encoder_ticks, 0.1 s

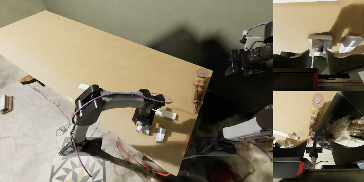R joints -12 85 109 -86 -5 -11, 276 -431 314, 47 -1 -88, 0 -100 1, 87. L joints -69 118 89 -62 0 -47, 106 38 47, -1 2 -100, -37 -93 -2, 62. Camera -123 59 738, 57 1 -82, 0 -100 -1
1914,3019,3293,1065,1996,1928,87,1268,3396,3056,1347,2046,1513,62

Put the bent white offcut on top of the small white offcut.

1914,3019,3293,1065,1996,1928,87,1269,3381,3129,1260,2049,1516,62
